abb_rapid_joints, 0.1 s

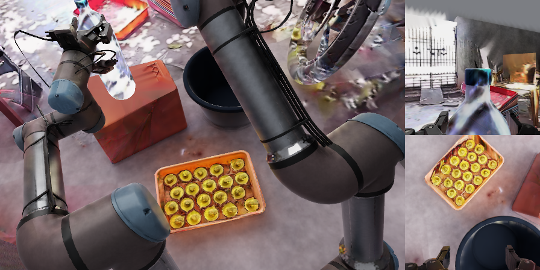R joints -68 -116 -30 -124 90 70, 613 -152 502, 0 0 -100, 74 67 0, 76. L joints -73 -110 -85 15 63 -179, 799 222 568, 98 -18 0, -18 -98 -1, 78. Camera -6 0 1062, 55 -3 -84, -20 -98 -9
T_ROB_R: MoveAbsJ [-68.2,-115.7,-30.3,-124.2,90.4,69.9], vmax, fine, tool0;
T_ROB_R: g_MoveTo 75.5;
T_ROB_L: MoveAbsJ [-73.4,-109.7,-84.8,15.0,63.1,-179.4], vmax, fine, tool0;
T_ROB_L: g_MoveTo 77.7;

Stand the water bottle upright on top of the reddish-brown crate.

T_ROB_R: g_MoveTo 75.2;
T_ROB_L: MoveAbsJ [-73.5,-110.1,-85.4,15.9,63.1,-179.4], vmax, fine, tool0;
T_ROB_L: g_MoveTo 39.5;
